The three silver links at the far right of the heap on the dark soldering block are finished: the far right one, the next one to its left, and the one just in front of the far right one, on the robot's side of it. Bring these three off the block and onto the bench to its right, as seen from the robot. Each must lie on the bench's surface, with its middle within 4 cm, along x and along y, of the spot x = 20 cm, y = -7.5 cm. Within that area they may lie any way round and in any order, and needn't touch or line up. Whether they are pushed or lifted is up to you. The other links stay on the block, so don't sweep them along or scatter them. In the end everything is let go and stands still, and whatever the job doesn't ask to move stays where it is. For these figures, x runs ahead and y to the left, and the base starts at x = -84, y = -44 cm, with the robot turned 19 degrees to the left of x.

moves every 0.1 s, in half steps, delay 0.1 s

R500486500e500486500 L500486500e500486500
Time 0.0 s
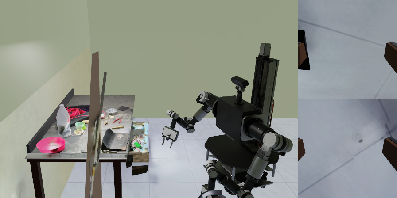C520 R542836844473596490416482551074e603818900 L594830617497600501468498595074e657810630 E500513

R500472500e500472500 L500472500e500472500
R498466499e506460502 L498466499e504460501
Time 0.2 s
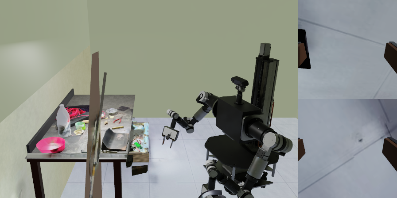C520 R542834844473596490416482551074e603816900 L594828617497600501468498595074e657808630 E500513

R499464502e508456503 L500462500e504456501
R499464502e504460501 L500462500e502460501
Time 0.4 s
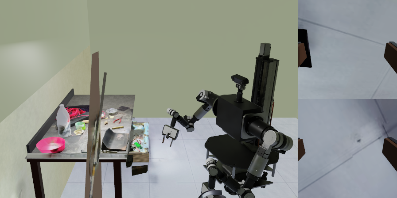C520 R542830844473596490416482551074e604813900 L594824617497600501468498595074e658804630 E500513

R500464500e500464500 L500464500e500464500
R500464500e500464500 L498464499e500464500
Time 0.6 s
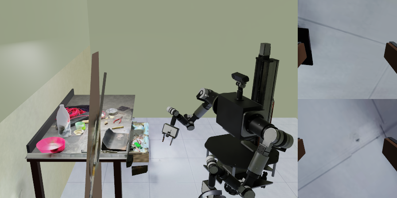C520 R542827844473596490416482551074e604809900 L594820617497600501468498595074e658800630 E500513

R500464500e500464500 L498464499e500464500
R500464500e500464500 L500464500e500464500
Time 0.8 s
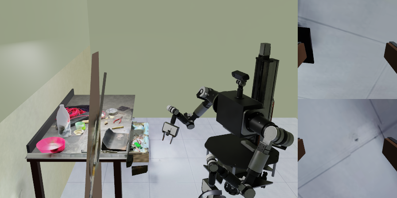C520 R542823844473596490416482551074e604805900 L594817617498600501468498595074e658797630 E500513

R500466500e500464500 L499464502e500464500
R499464502e502464501 L499464502e500464500
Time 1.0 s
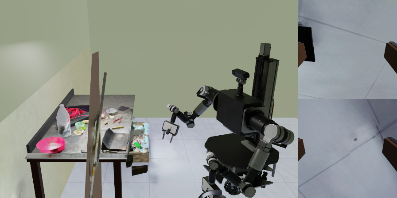C520 R542820844473596490416482551074e604802900 L594814617498600501468498595074e658793630 E500513

R499464502e500464500 L500464500e500464500
R500464500e499464502 L500464500e500464500
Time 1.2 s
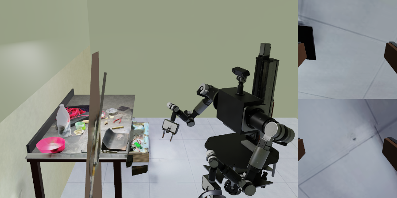C520 R542816844473596490416482551074e604798900 L594810617498600501468498595074e658790630 E500513

R500464500e499464502 L498464499e498464499
R500464500e500464500 L498462499e498464499
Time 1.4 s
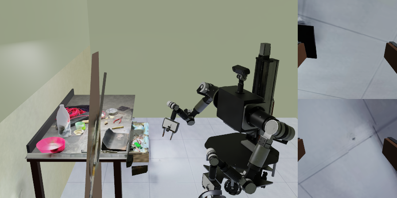C520 R542813844473596490416482551074e604795900 L594807617498600501468498595074e658786630 E500513

R500464500e502464501 L500462500e500464500
R499464502e502464501 L500464500e500464500
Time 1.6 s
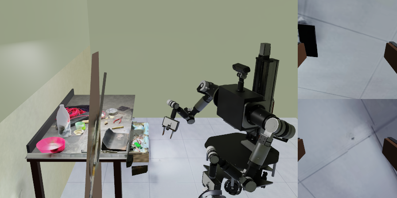C520 R542809844473596490416482551074e604791900 L594803617498600501468498595074e658783630 E500513

R499466502e500466500 L500464500e500464500
R500466500e500466500 L498464499e498464499
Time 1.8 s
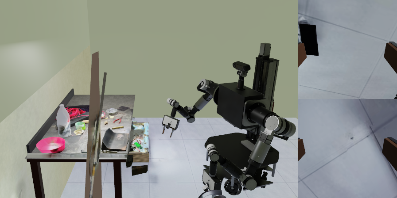C520 R542806844473596490416482551074e604788900 L594800617498600501468498595074e658779630 E500513

R502464501e500464500 L498464499e500464500
R500464500e500464500 L500464500e500464500
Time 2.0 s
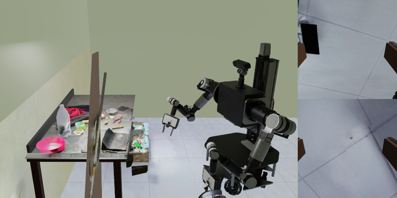C520 R542802844473596490416482551074e604784900 L594796617498600501468498595074e658776630 E500513

R500464500e500464500 L500464500e500464500
R500464500e500464500 L500462500e500464500
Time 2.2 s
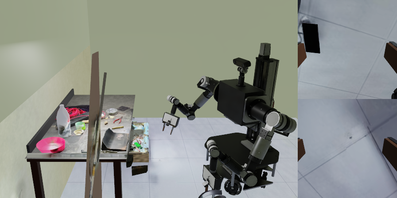C520 R542799844474596490416482551074e604781900 L594793617498600501468498595074e658772630 E500513

R500464500e500464500 L500462500e500464500
R499464502e499464502 L498464499e500464500
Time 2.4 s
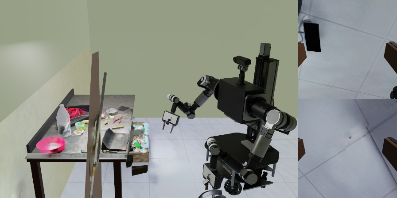C520 R542795844474596490416482551074e604777900 L594789617498600501468498595074e658769630 E500513

R499464502e499464502 L498464499e500464500
R500464500e500464500 L500464500e500464500
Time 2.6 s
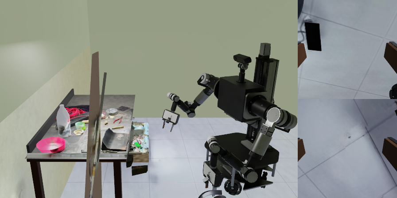C520 R542792844474596490416482551074e604774900 L594786617498600501468498595074e658765630 E500513

R500464500e500464500 L500464500e500464500
R500464500e500464500 L498462499e500464500
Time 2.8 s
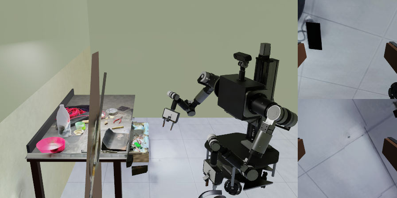C520 R542788844474596490416482551074e604770900 L594782617498600501468498595074e658762630 E500513

R500464500e500464500 L498462499e500464500
R500464500e500464500 L500464500e500464500
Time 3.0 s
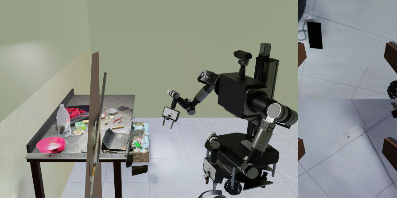C520 R542785844474596490416482551074e604767900 L594779617497600501468498595074e658758630 E500513

R500464500e500464500 L500464500e500464500
R500464500e500464500 L500464500e500464500
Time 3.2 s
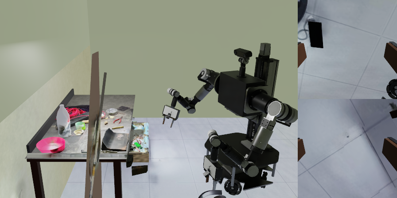C520 R542781844474596490416482551074e604763900 L594775617498600501468498595074e658755630 E500513

R500464500e500464500 L500464500e500464500
R500464500e500464500 L498464499e500464500
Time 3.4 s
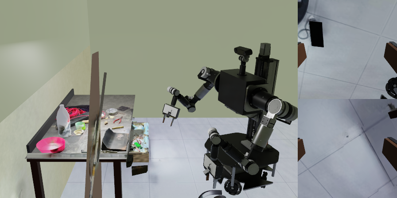C520 R542778844474596490416482551074e604760900 L594772617498600501468498595074e658751630 E500513

R500464500e500464500 L498464499e498464499
R500464500e500464500 L500464500e500464500
